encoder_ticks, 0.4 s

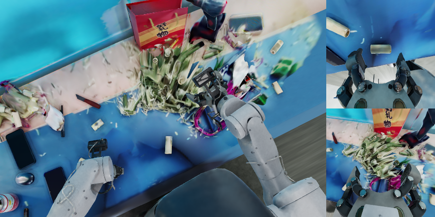R joints -89 -78 93 -126 -76 -4 64, 454 -245 191, 80 12 -59, 16 -99 1, 121. L joints 34 -44 -14 -104 21 37 -73, 331 192 46, 0 -1 -100, -30 -96 1, 87. Camera 210 28 1276, 20 -10 -97, -46 -89 0
1031,1156,3103,609,1180,2005,2775,121,2438,1549,1894,867,2290,2474,1213,87

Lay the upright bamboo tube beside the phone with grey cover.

1031,1156,3103,609,1180,2005,2775,121,2438,1546,1907,880,2286,2471,1232,88
